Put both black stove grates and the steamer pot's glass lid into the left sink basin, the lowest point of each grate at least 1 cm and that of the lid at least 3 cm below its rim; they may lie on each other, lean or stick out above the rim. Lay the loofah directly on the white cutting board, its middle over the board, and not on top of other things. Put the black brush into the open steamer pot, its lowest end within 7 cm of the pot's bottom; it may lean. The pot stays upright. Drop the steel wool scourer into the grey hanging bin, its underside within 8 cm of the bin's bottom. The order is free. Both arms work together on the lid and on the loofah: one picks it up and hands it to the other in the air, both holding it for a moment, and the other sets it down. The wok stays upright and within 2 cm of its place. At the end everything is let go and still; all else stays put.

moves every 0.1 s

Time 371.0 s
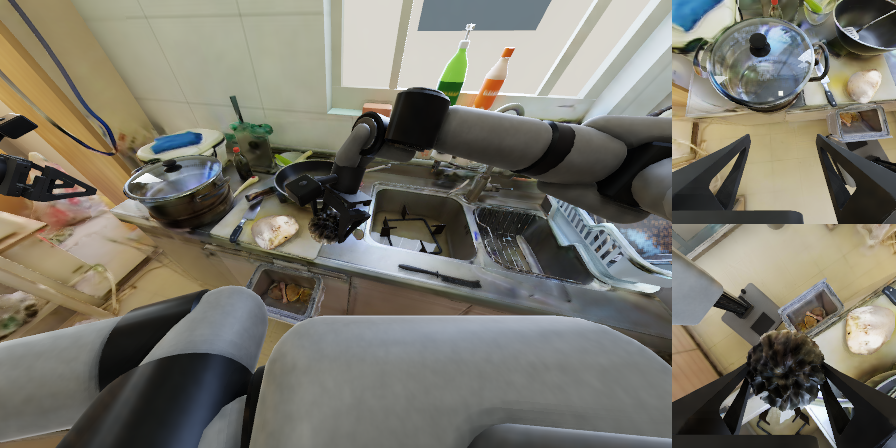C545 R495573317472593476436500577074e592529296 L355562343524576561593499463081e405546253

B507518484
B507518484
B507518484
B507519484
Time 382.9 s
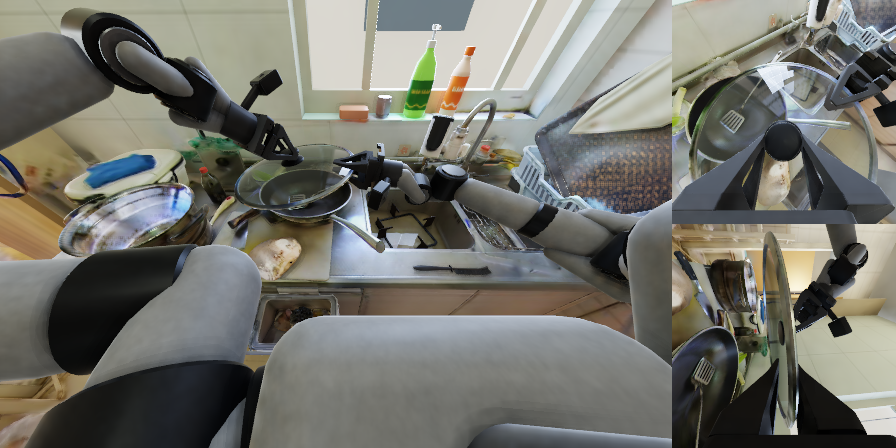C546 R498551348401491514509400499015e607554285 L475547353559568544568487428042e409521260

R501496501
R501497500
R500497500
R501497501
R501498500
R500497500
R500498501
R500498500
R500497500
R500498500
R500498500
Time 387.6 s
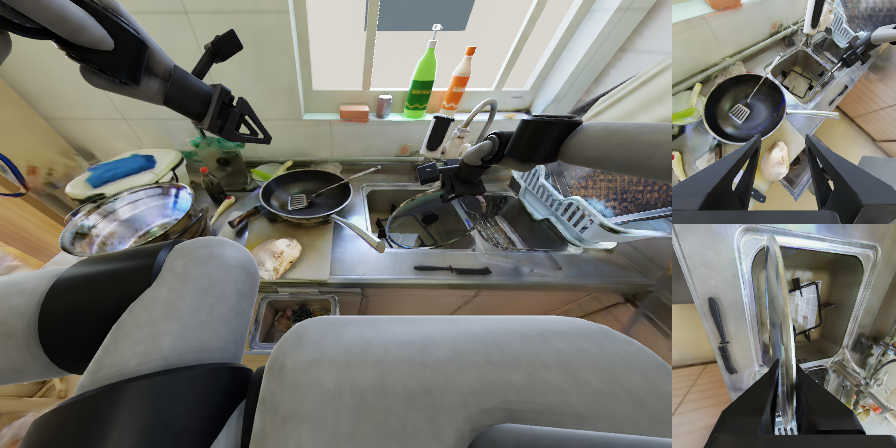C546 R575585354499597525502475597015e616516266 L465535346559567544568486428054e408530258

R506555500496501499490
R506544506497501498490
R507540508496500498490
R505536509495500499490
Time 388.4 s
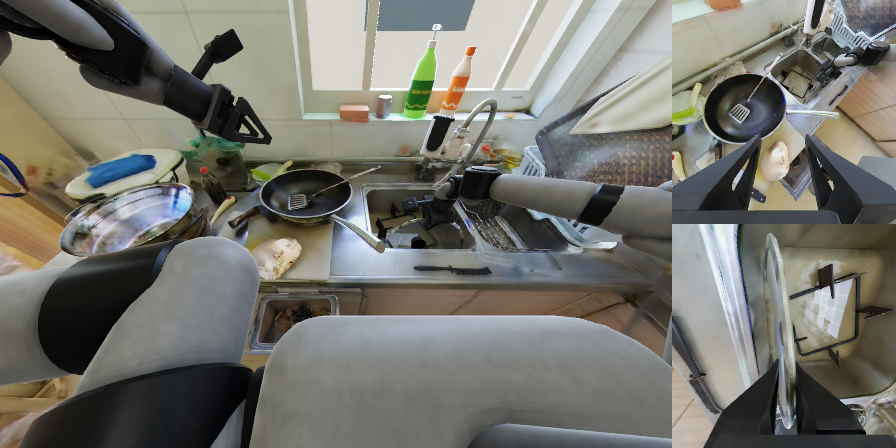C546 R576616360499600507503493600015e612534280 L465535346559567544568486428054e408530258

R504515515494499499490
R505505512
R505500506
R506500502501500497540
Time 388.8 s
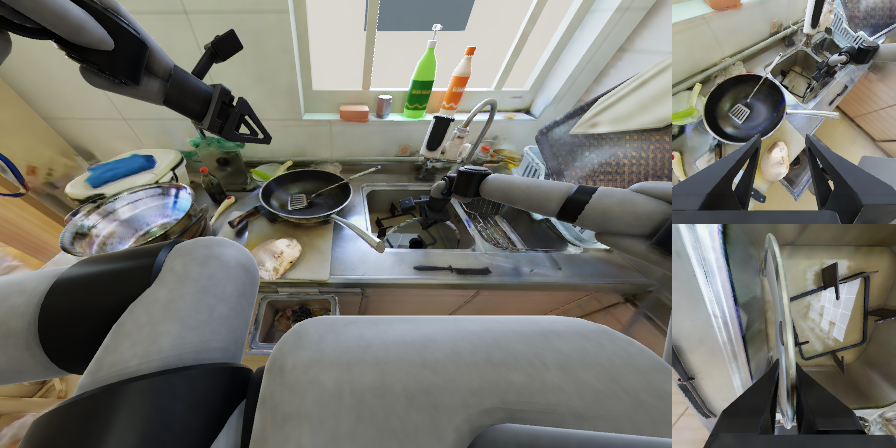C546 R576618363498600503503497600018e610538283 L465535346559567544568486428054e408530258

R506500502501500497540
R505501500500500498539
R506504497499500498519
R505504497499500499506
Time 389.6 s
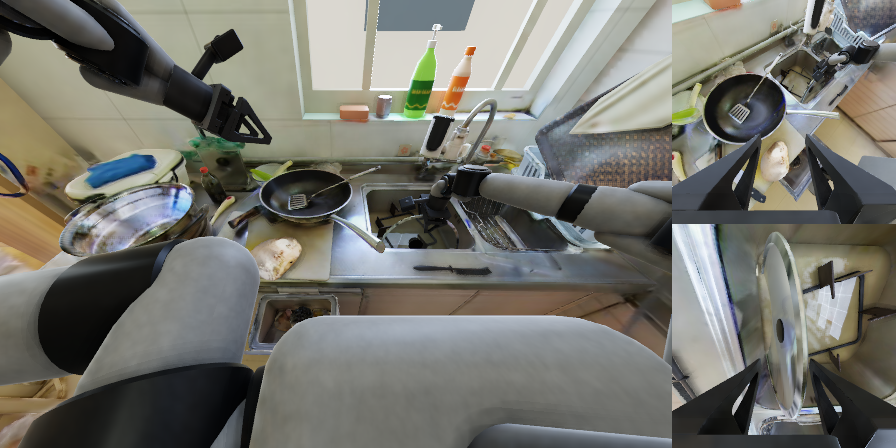C546 R576617364499600505502495600059e609538283 L465535346559567544568486428054e408530258

R501478498
R502464498
R503456498
R517456498500501499500
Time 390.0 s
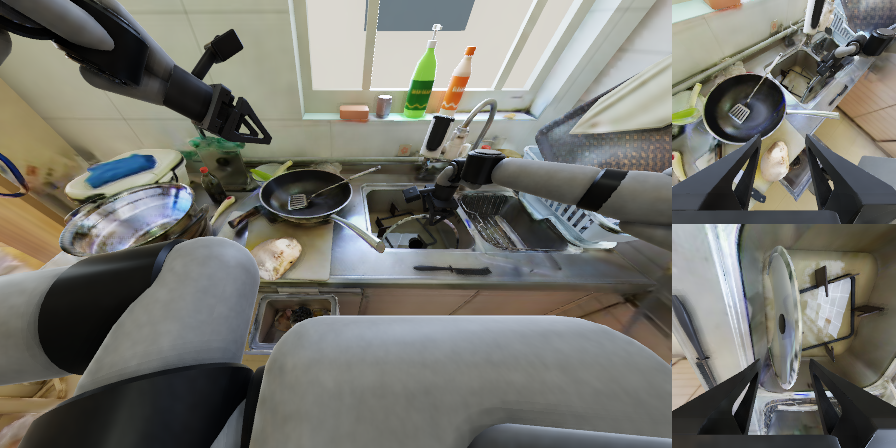C546 R577605363500600505501495600059e611531280 L465535346559567544568486428054e408530258

R531461498
R550469496500502499500 Le502496496
R563474495500503499500 Le502496496
R571476494500504498500 L502505501
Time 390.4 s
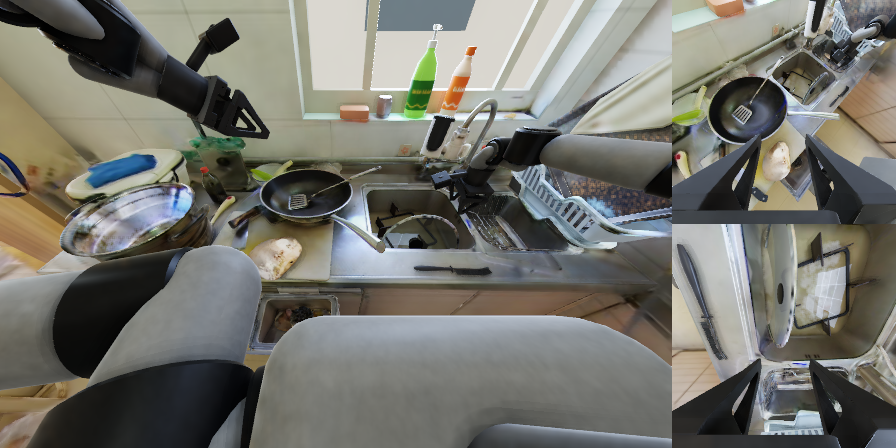C546 R597593363502600507502493600059e615523273 L464534346559567545569487429054e408529257

R570476494500503499500 L501506500
R567477494499502499500 L502497500
R567479494 L502497500
R556484494499502499500 L501498500
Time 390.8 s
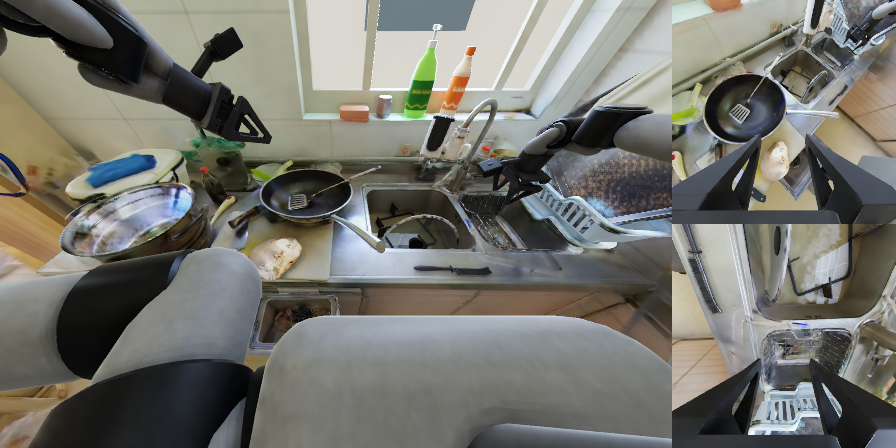C546 R624584362504600507505493600059e617518268 L465535346559568544568487428054e408529257

R546486494
R523493496 L500498501
R508497498 L500498500
hold
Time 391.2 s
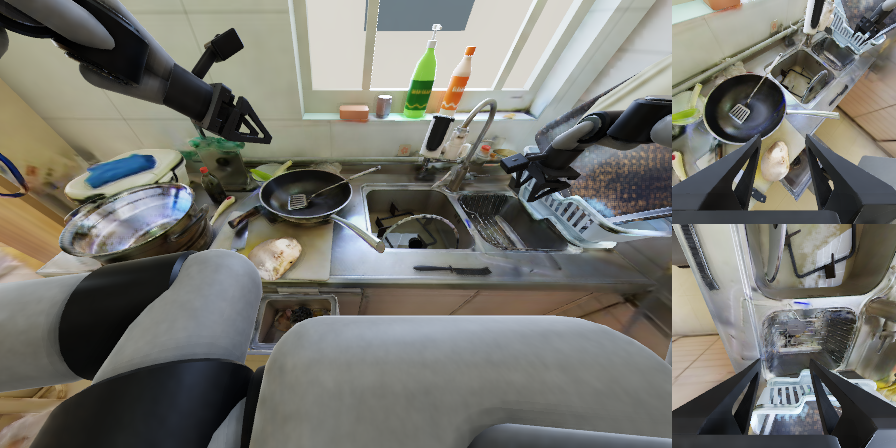C546 R634581360505600507506493600059e617518267 L465535346559568544568487428054e408529257

R498500499
hold
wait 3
L499499501e500500500
L497498503501499498500e500501500
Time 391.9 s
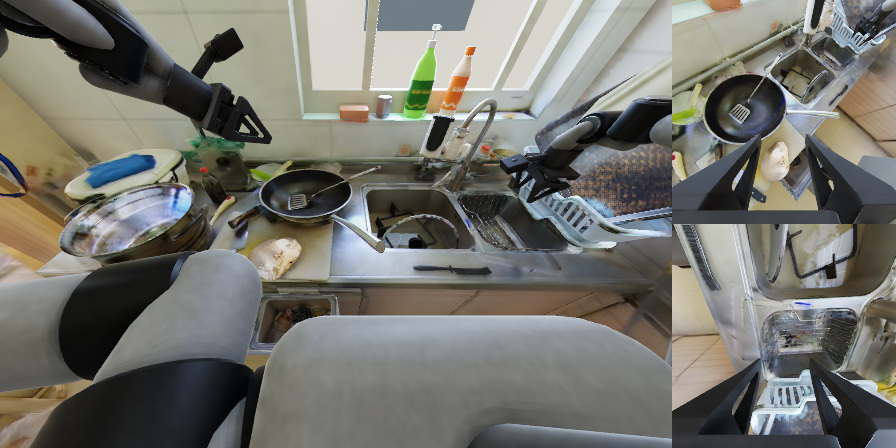C546 R634581360505600507506493600059e617518267 L465535346559568544568487428054e408529257

L493497506501498497500e499504500
L489496510501496495500e499506501
L486497513501495493500e498509501
L484491516503494492500e499511501
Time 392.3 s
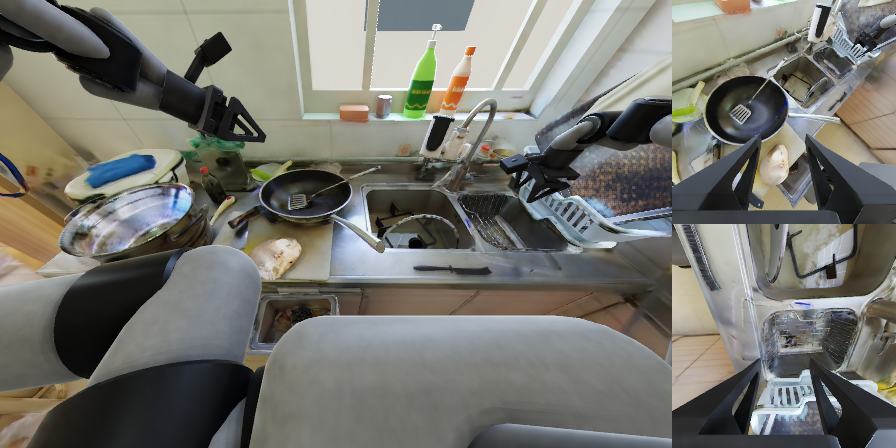C546 R634581360505600506506493600059e617518267 L460536350562563547571480432054e408533257

L481494518503494490500e499514503
L482497519503494489500e499517504
L483500521502494488500e500518506
L486504523501494488500e502518510
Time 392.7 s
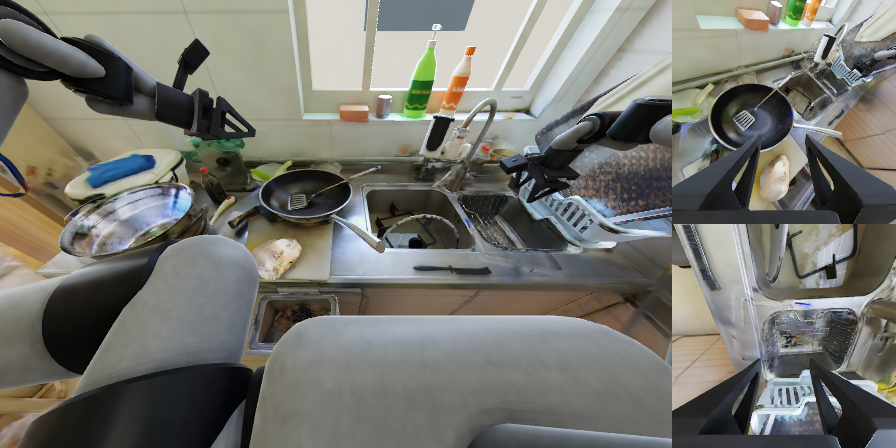C546 R634581360505600506506493600059e617518267 L453537357567552553573470438054e408540259

L490505525501495487500e504519513
L497508526500496487500e506520516
L505512527499497488500e508520519
L515514528499499488500e511519522
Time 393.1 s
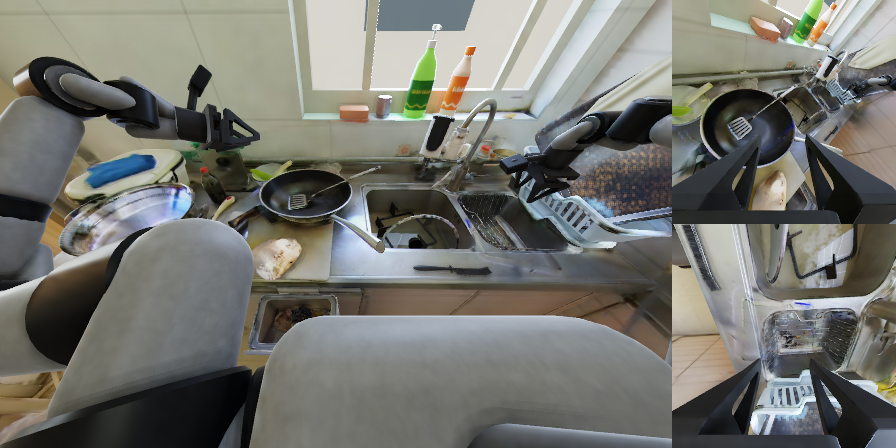C546 R634581360505600506506493600059e617518267 L452545368572542555569455443054e410548266

L526516529499502488500e513518525
L538518528498503490500e517516529
L552518525497506491500e520514532
L564517522497508493500e523510534
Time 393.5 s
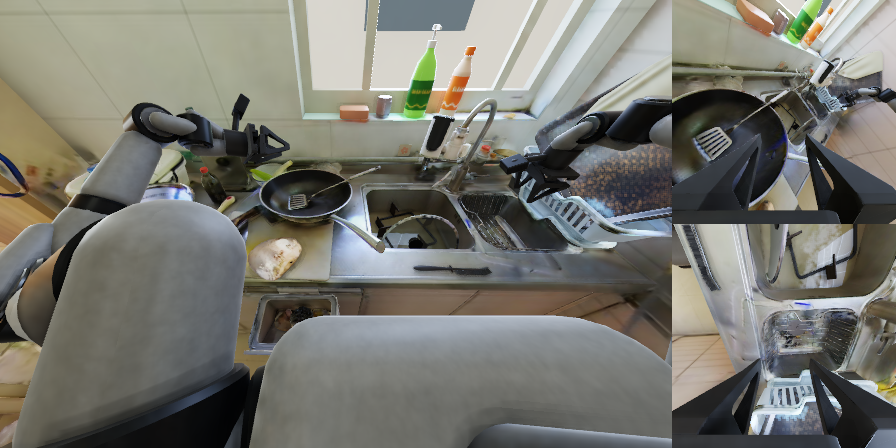C546 R634581360505600506506493600059e617518267 L469556378581535548559442443054e417555277

L574516517497510496500e527507535
L584514510498512499500e530503536
L592512502499513501500e533499536
L597513493500515503500e535495535
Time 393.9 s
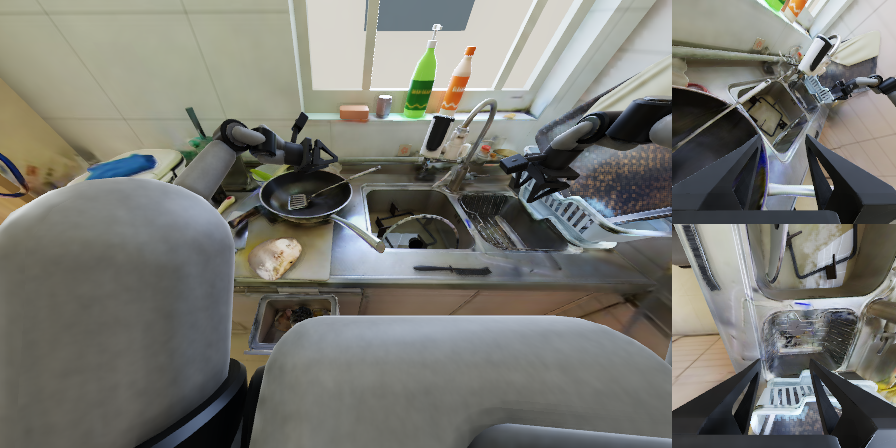C546 R634581360505600506506493600059e617518267 L503567380588536531548438438054e429557290

L600513484501517506500e538491533
L598513475502517508500e540487532
L595513466504518510500e541484528
L587517460506519512500e541481525
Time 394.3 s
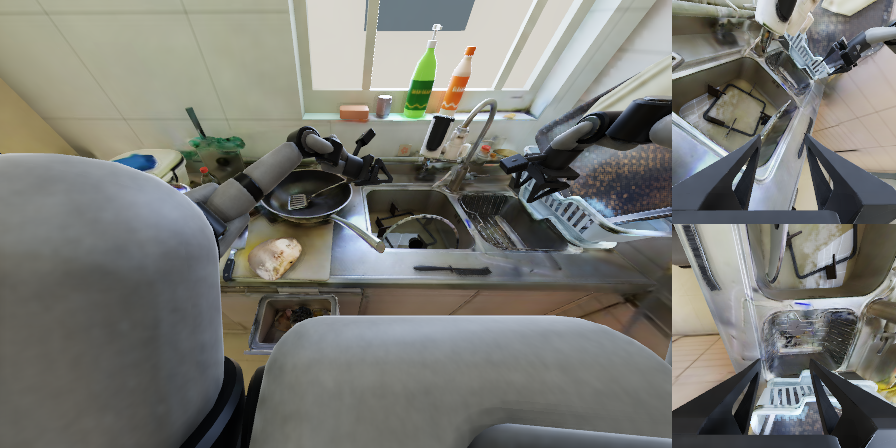C546 R634581360505600506506493600059e617518267 L541577368587548509538444427054e444553302

L578520456508518514500e541479521
L569521453510518515500e541478517
L559523452511518515500e540478514
L548526454512517515500e538478510
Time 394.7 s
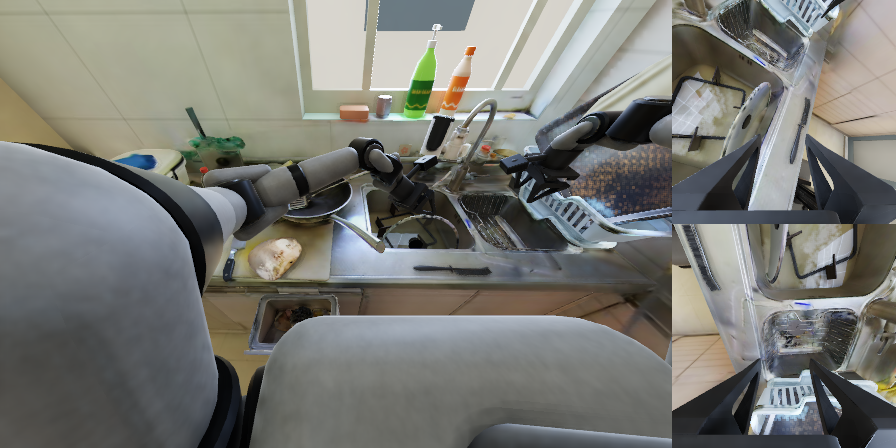C546 R634581360505600506506493600059e617518267 L567590348575565495528460413054e460546308

L537528457513516515500e536479507
L528528462513516514500e534479505
L520527467513515513500e531480502
L513525473513514513500e528482501
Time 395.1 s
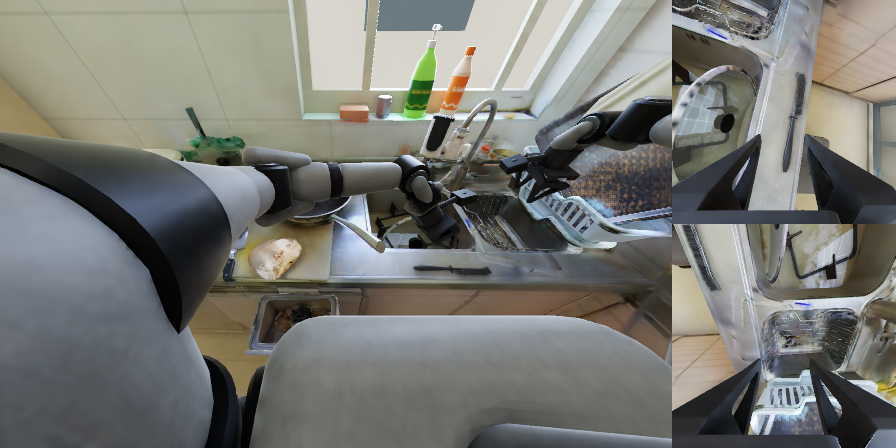C546 R634581360505600506506493600059e617518267 L576603333559580491514479403054e473539310

L508522478513512511500e526484499
L505519484512510510500e522485498
L502516488511509508500e519487498
L501511493509508506500e515490498
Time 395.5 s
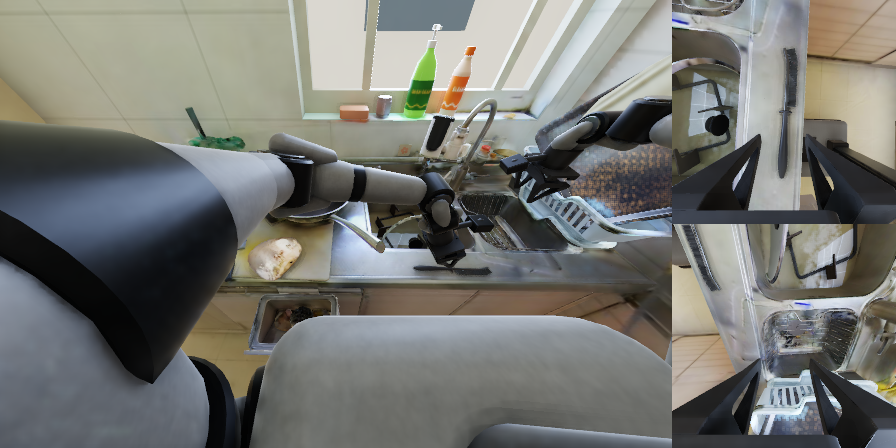C546 R634581360505600506506493600059e617518267 L577611326547588496502494400054e481535310

L500508495507506505500e511492498
L500504498505503503500e508494499
L501501499503502501500e504496499
hold
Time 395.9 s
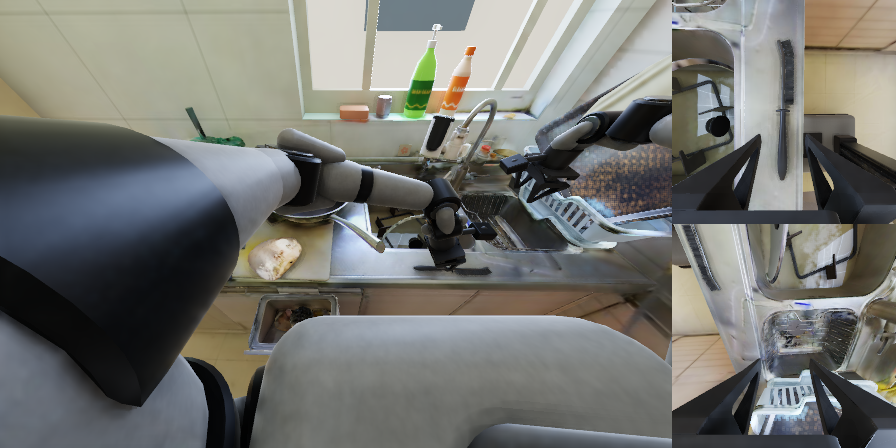C546 R634581360505600506506493600059e617518267 L577613325544590498499499400054e483533309

hold
hold
hold
hold
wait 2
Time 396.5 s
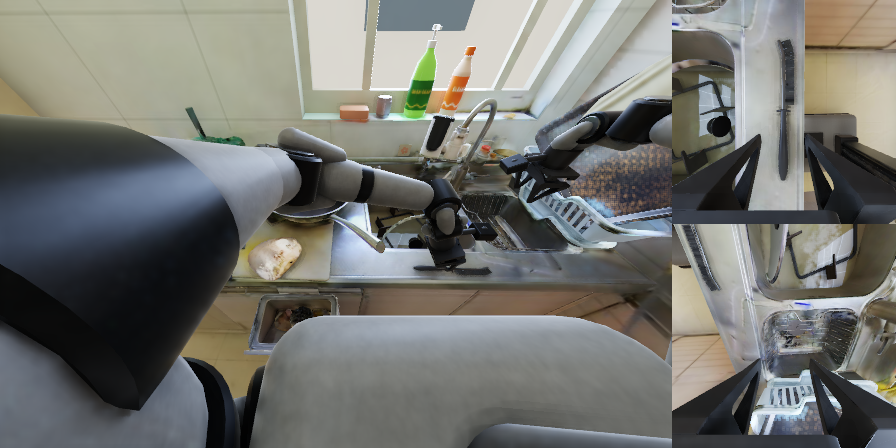C546 R634581360505600506506493600059e617518267 L578613325544590499498500400054e483533309

L500502500500500500486
L501505500500500501486
L501504499500500501493
L501504498
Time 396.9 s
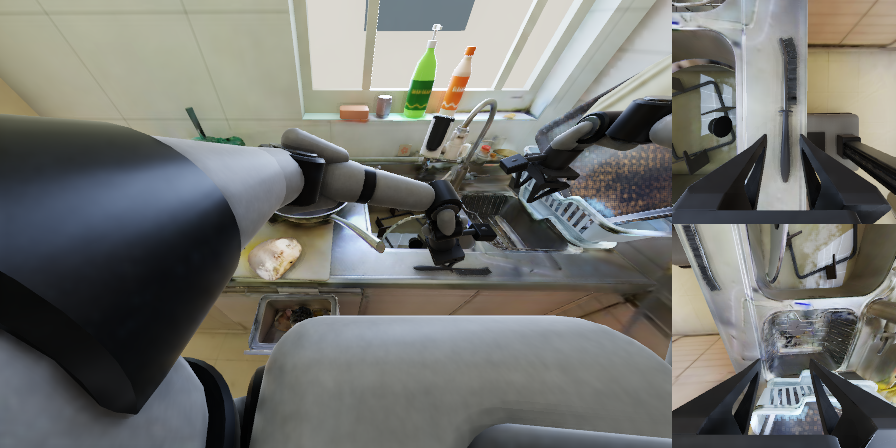C546 R634581360505600506506493600059e617518267 L578614326543590500498501400040e484533309

L500506498
L500506499
L501505499
L502505499
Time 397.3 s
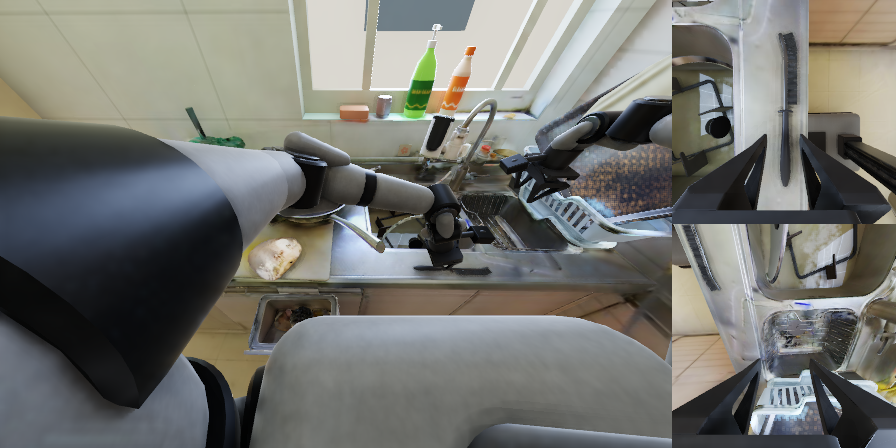C546 R634581360505600506506493600059e617518267 L578617326543590500498501400040e485534309

L501505498
L501505498
L501506498
L500506499
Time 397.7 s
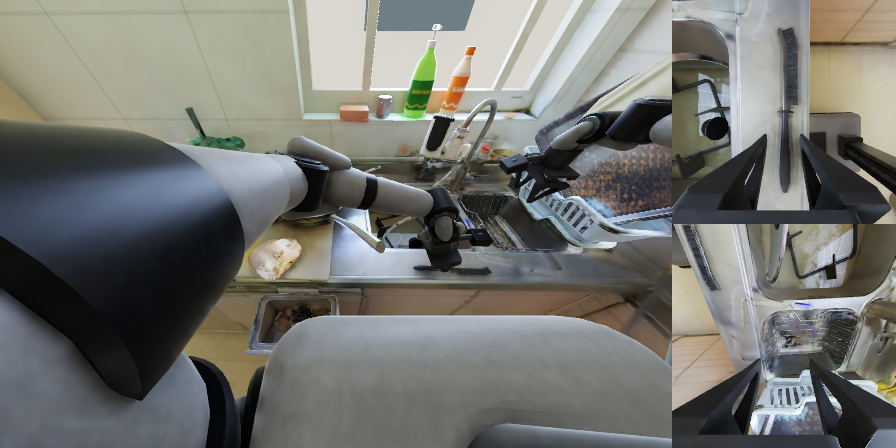C546 R634581360505600506506493600059e617518267 L578619326543590500498501400040e485536309

L501505499
L502506499
L501505497
L501504497
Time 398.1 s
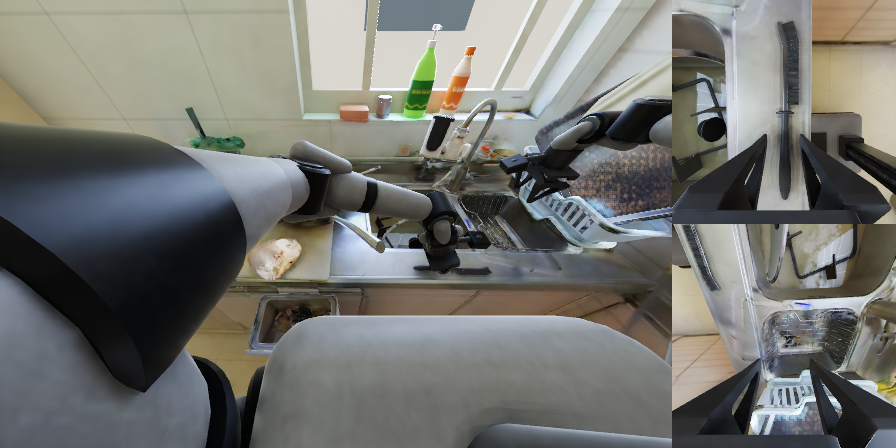C546 R634581360505600506506493600059e617518267 L578621326543590500498501400040e486537309

L501503499
L500504499
L500504498
L501504498
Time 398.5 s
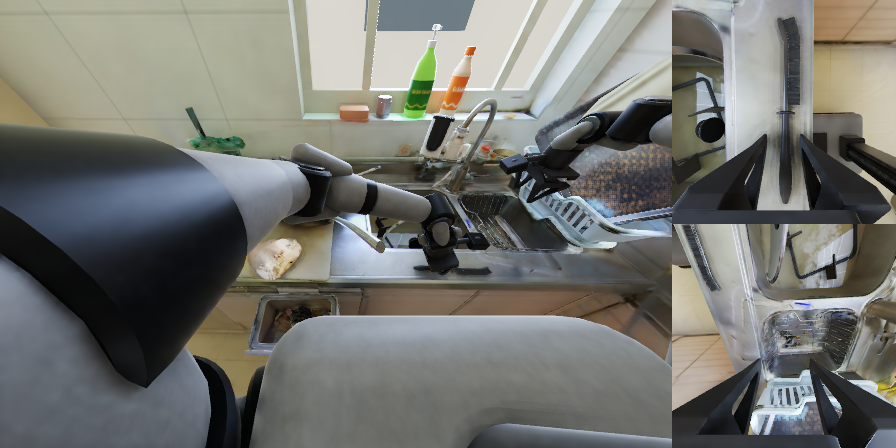C546 R634581360505600506506493600059e617518267 L578623326543590500498501400040e486538309

L501503498
L500503498
L500504498
L500500500
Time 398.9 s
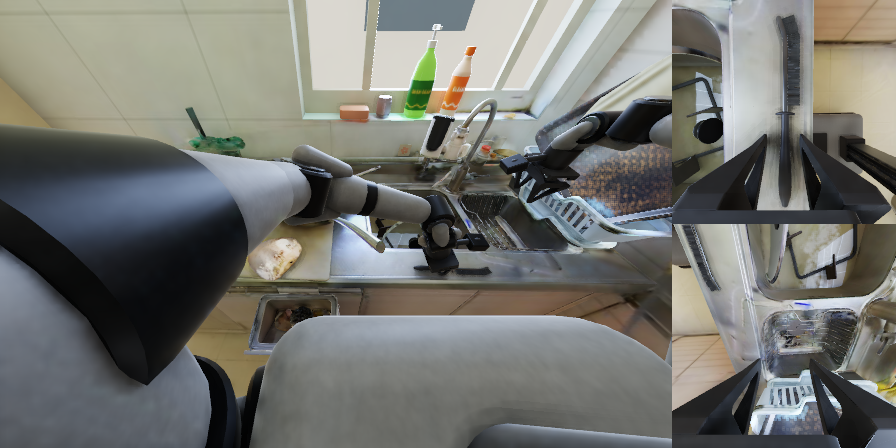C546 R634581360505600506506493600059e617518267 L578623326543590500498501400040e486538309

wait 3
L500499500
L499498500
L500498500500500500460
L500498500500500500460
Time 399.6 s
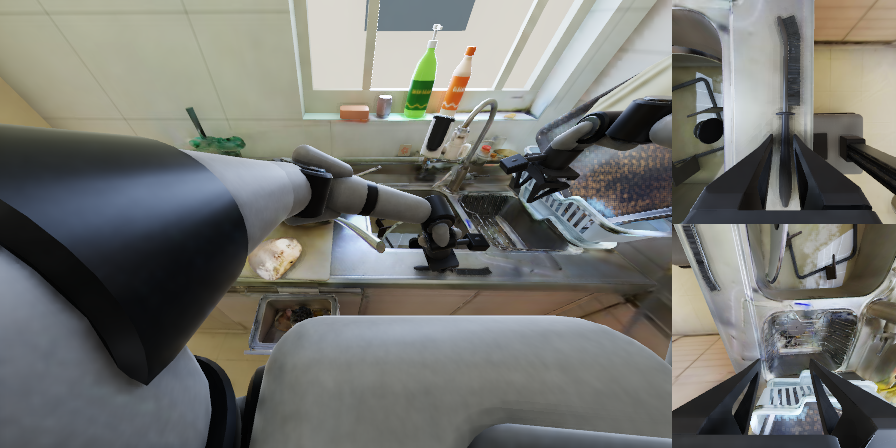C546 R634581360505600506506493600059e617518267 L578623326543590500498501400018e486538309

L500498500500500500476
L500498500500500500489
L500498500500500500489
L500499499500500500489
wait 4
L500493499
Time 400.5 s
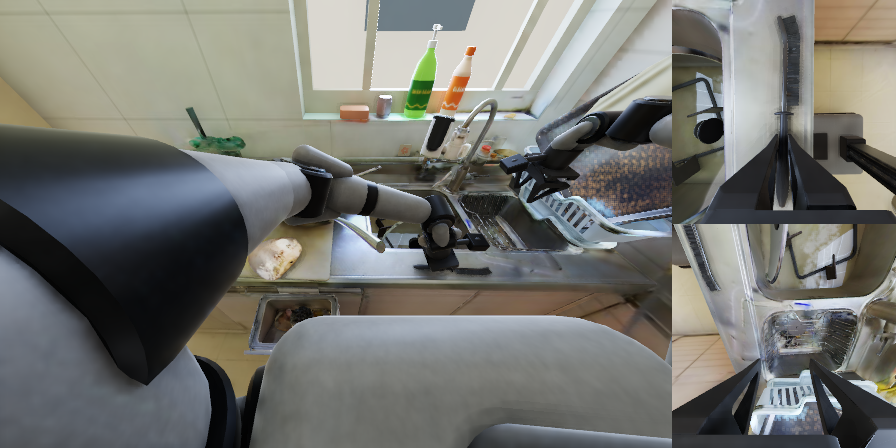C546 R634581360505600506506493600059e617518267 L579623325543590500497501400012e486538309

L500487499
L493476503498498499490
L486468510498495499490
L471461519497489500490
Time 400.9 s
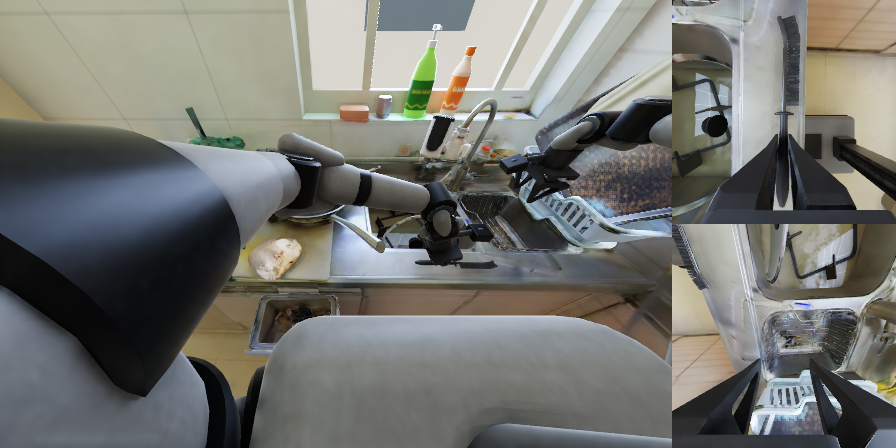C546 R634581360505600506506493600059e617518267 L577615325545589498500498400012e483535310

L461456523497486500490
L455452529497484499490
L452453530496483499490
L451452529495483499490
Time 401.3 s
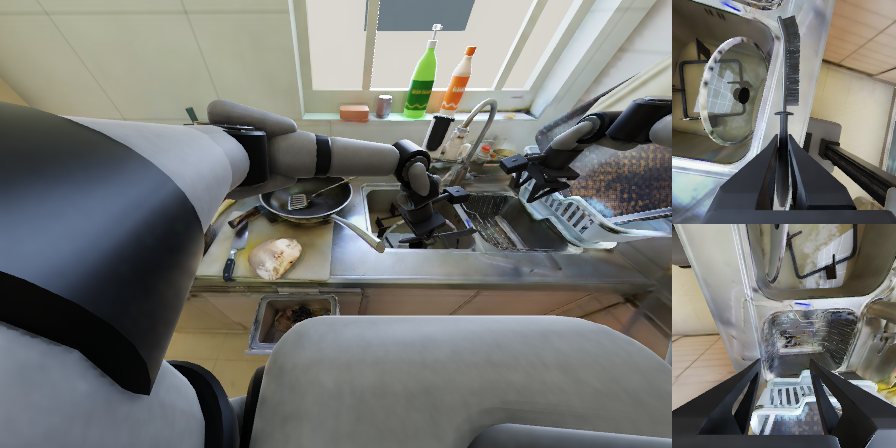C546 R634581360505600506506493600059e617518267 L560595335547588501523489403012e465524308

L452452527496484500490
L449457524497485500490
L446463520497485499490
L437477514497486500490
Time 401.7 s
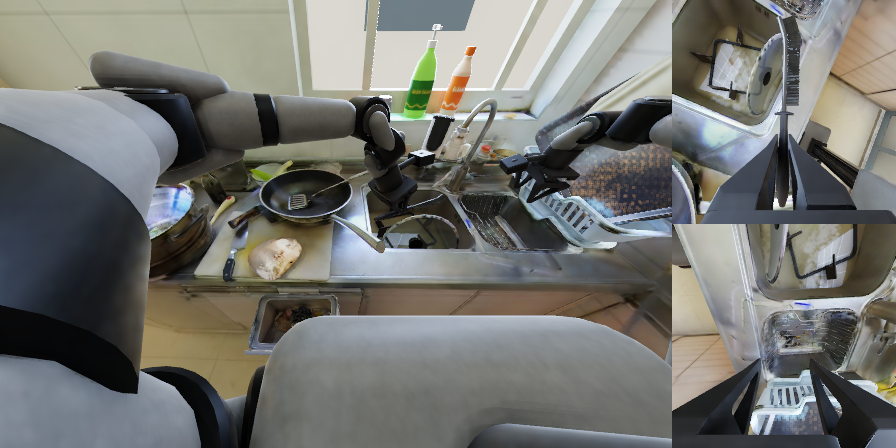C546 R634581360505600506506493600059e617518267 L539579343548587506542483411012e450515300

L431485510498487500490
L429491505498488500490
L428493505498489500490
L428493504499489500490
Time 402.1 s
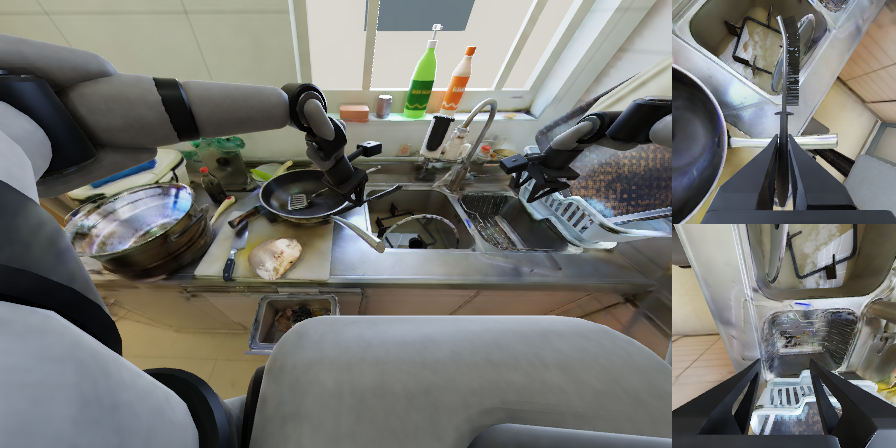C546 R634581360505600506506493600059e617518267 L512576345547588510555480419012e433510287

L427493504499488500490
L428492504499488499490
L428492504499489499490
L429493503499489500490
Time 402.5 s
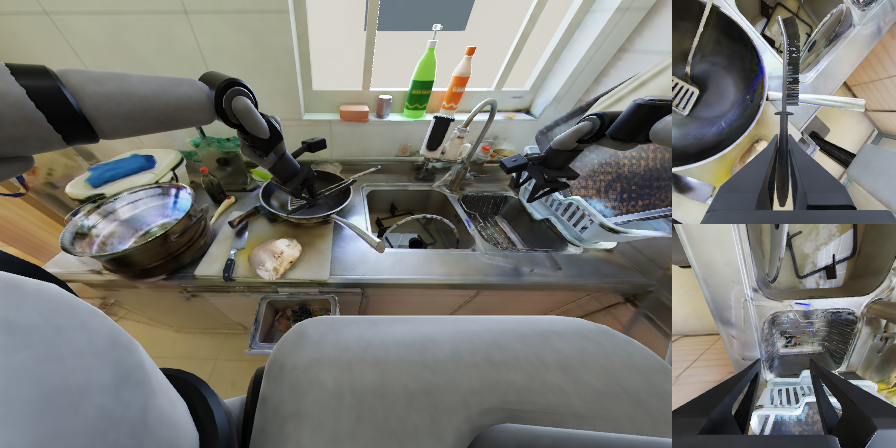C546 R634581360505600506506493600059e617518267 L483574346546588515567478429012e423506271

L429493503499489500490
L429493504499488499490
L428493504499488499490
L429493504499489500490
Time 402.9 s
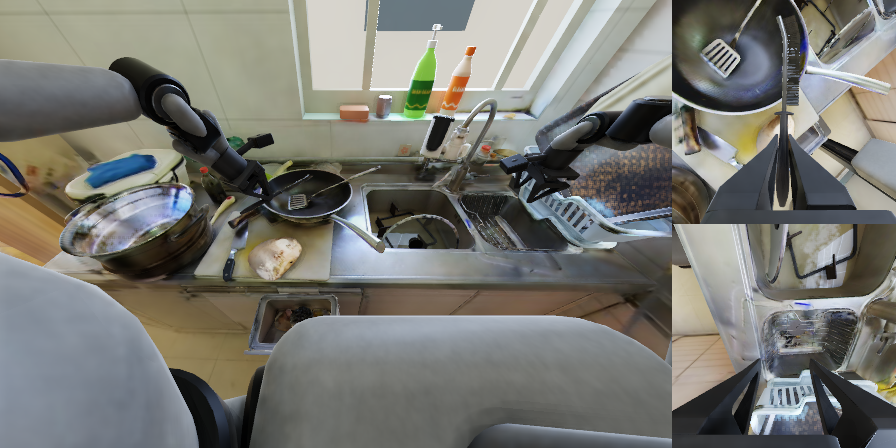C546 R634581360505600506506493600059e617518267 L455572347543588520577476440012e419503259

L429492504499489500490
L430495501499487501490
L430498498499486503490
L431500495499486505490
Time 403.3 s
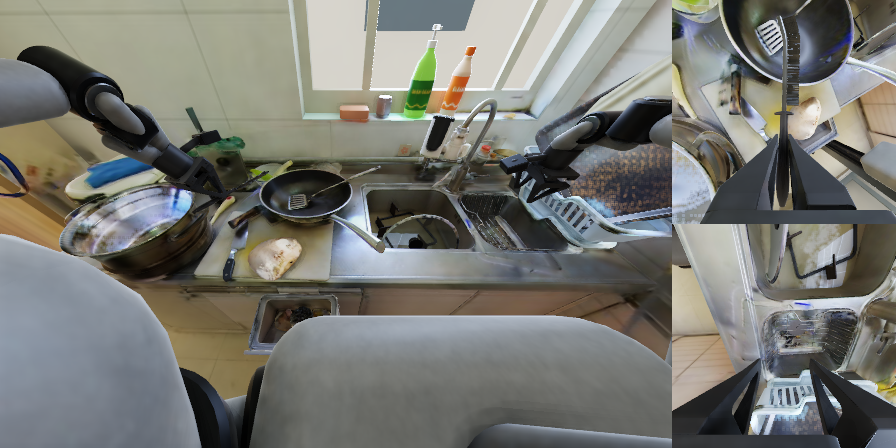C546 R634581360505600506506493600059e617518267 L430571347538589525585477453012e418503255

L431501494499485507490
L431502493499484507490
L430503492498484507490
L429503491498484508490
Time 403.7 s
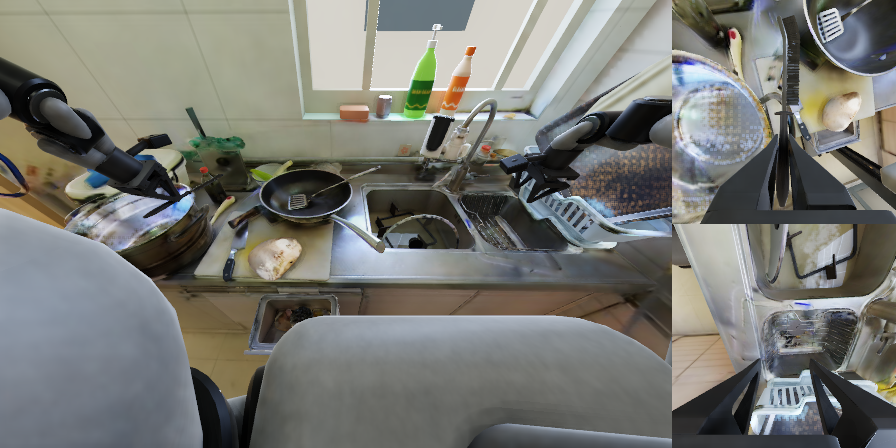C546 R634581360505600506506493600059e617518267 L397572344520593531596487476012e417504254

L431503491498484507490
L434503493499485507490
L435505493498485507490
L447506495498488506490
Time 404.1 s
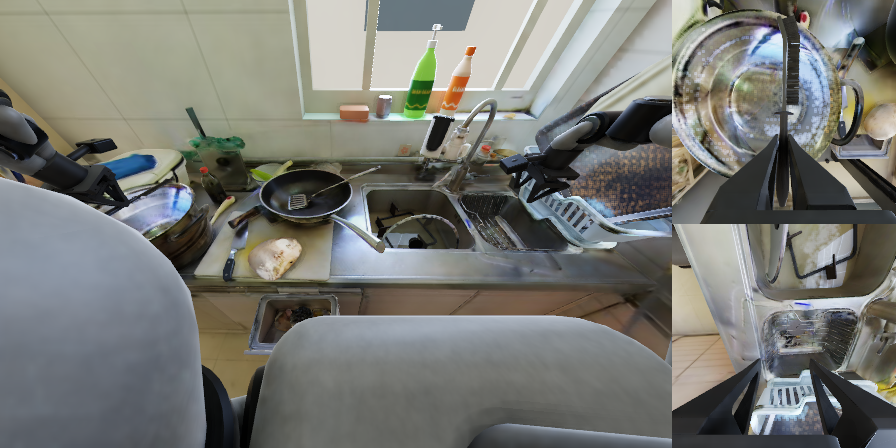C546 R634581360505600506506493600059e617518267 L368573340502595532600498499012e417506259

L457505497499490504490
L480503500499495501490
L496502502
L504500504
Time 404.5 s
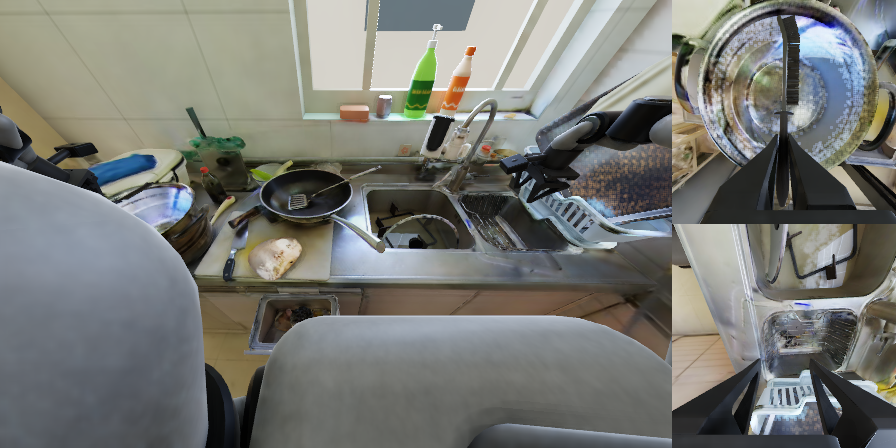C546 R634581360505600506506493600059e617518267 L360574339497595530600501506012e417509263

L502499503
L501498502
L501499502
hold
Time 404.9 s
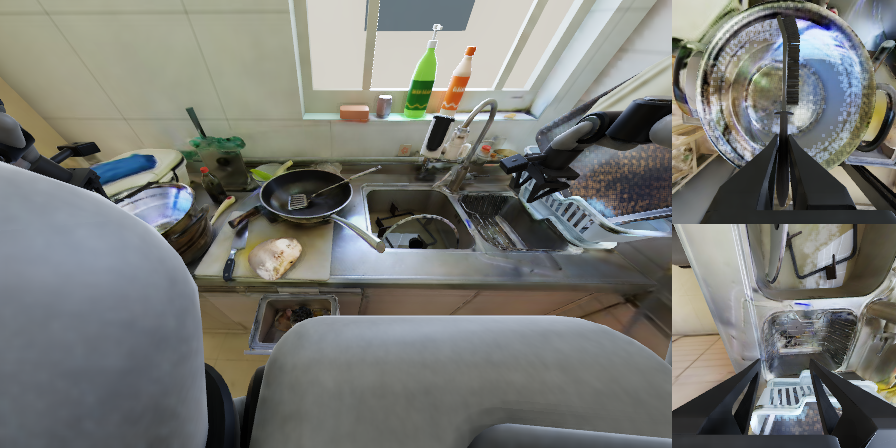C546 R634581360505600506506493600059e617518267 L360574340498595530600501506012e417509264

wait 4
L501510500
L501522501
L500537501
L499546499
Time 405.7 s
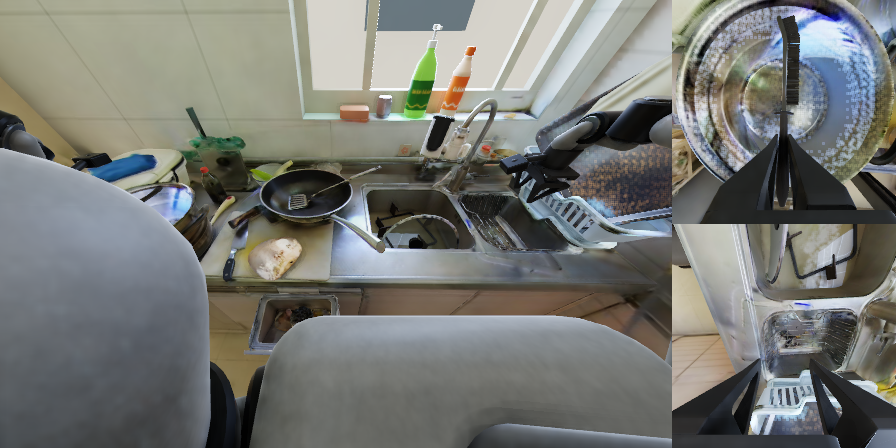C546 R634581360505600506506493600059e617518267 L361583341498595532600500506012e416512265

L501551499499500501490
L501551499
L500547500
L500544500
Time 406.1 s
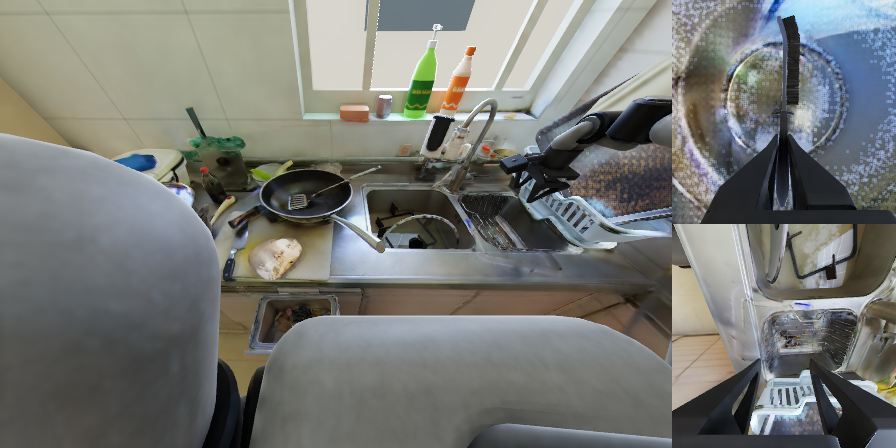C546 R634581360505600506506493600059e617518267 L361603341497595531600501506012e415520269

L501537499
L501530500
L500521501
L499516501
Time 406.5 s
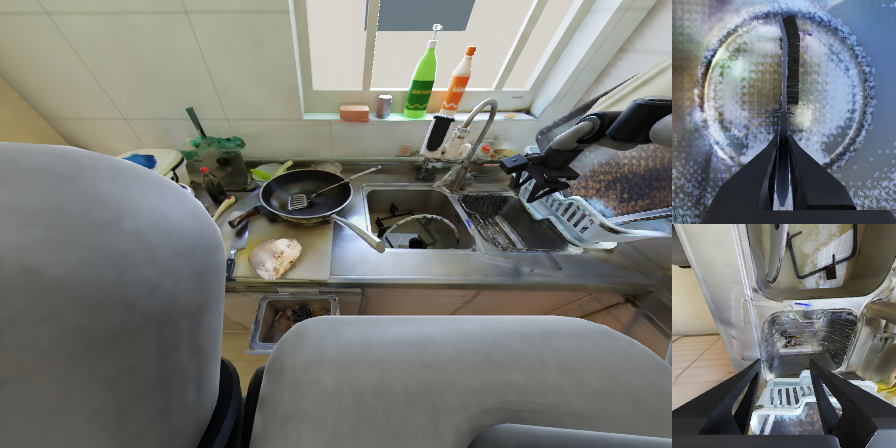C546 R634581360505600506506493600059e617518267 L361615341498595530600501505012e416526272

L500508501
L499502501
L499498501
L499498502
L499498501
L499498501
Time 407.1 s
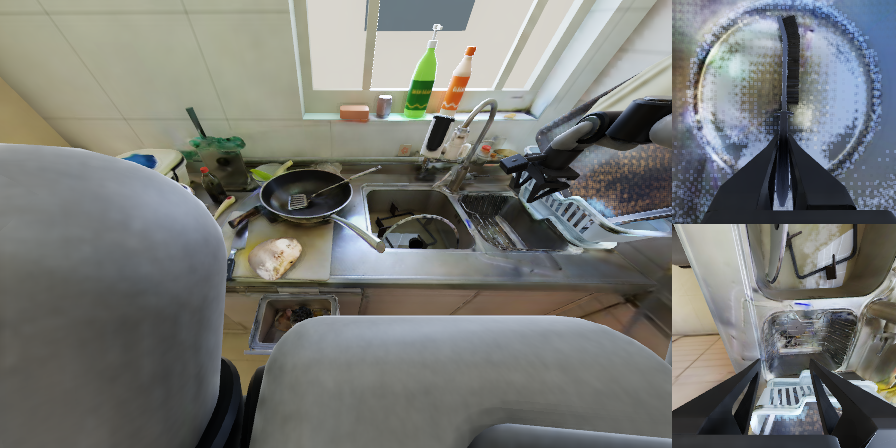C546 R634581360505600506506493600059e617518267 L361616341497595530600501506012e416527273

L500498501
L500498500
hold
hold
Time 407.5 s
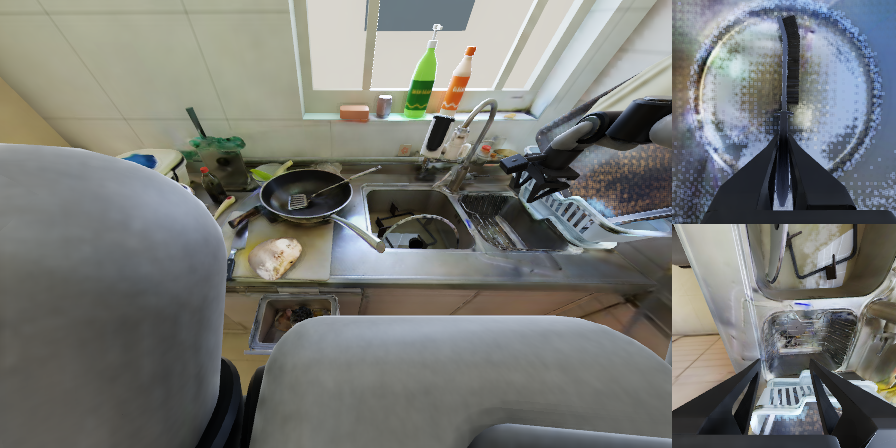C546 R634581360505600506506493600059e617518267 L361616341497595530600501506012e416527273

hold
L500499501501501500529
L500499501501501500529
L500499499500500500523
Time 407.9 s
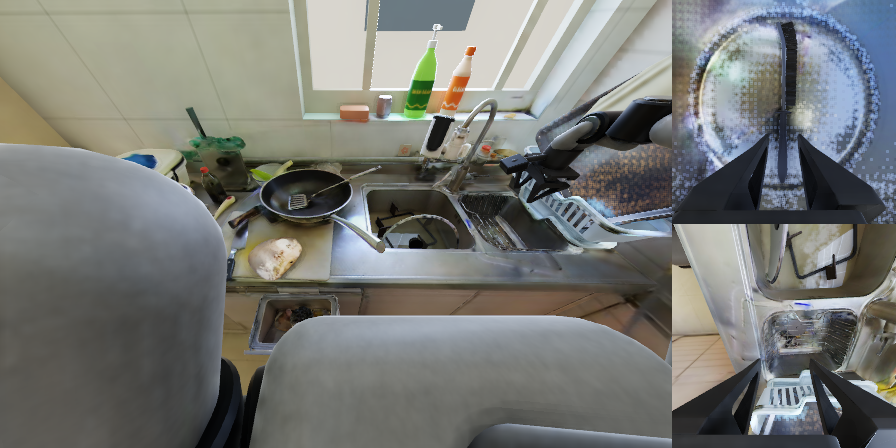C546 R634581360505600506506493600059e617518267 L361616342497595532600501505037e416527273

L499499498
L499499498
hold
hold
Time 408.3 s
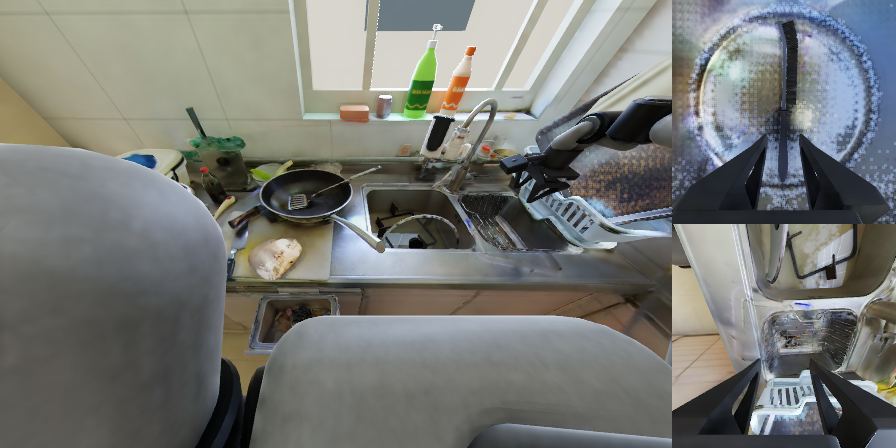C546 R634581360505600506506493600059e617518267 L361616342497595532600501505039e416527272

hold
hold
L500495500
L500491500
L500486499
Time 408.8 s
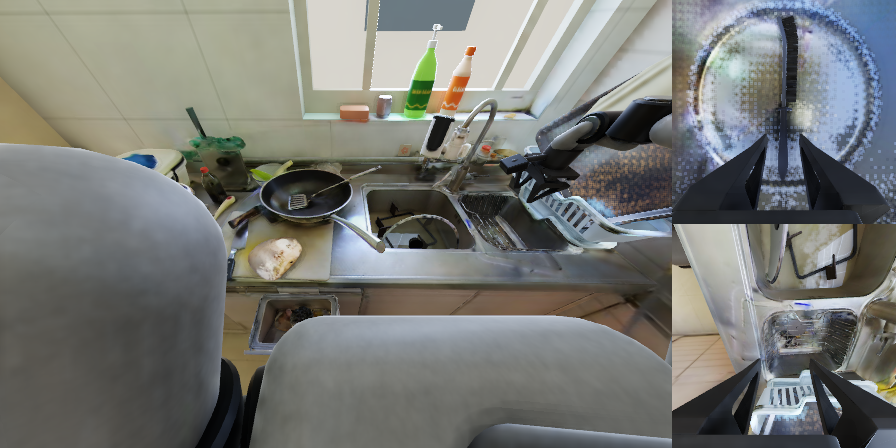C546 R634581360505600506506493600059e617518267 L361616341497595531600501505039e415526272

L500480500
L500469501
L500461501
L499448501
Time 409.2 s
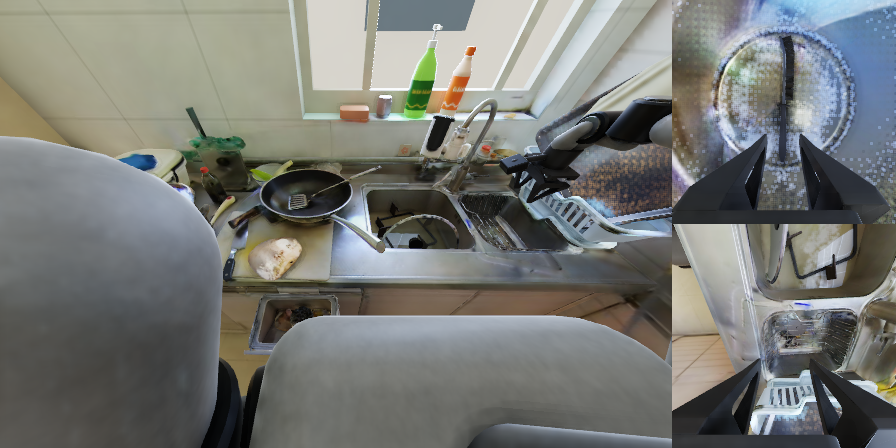C546 R634581360505600506506493600059e617518267 L361604341497595530600501505039e416520269

L499439501
L498434501
L499434501
L500444502
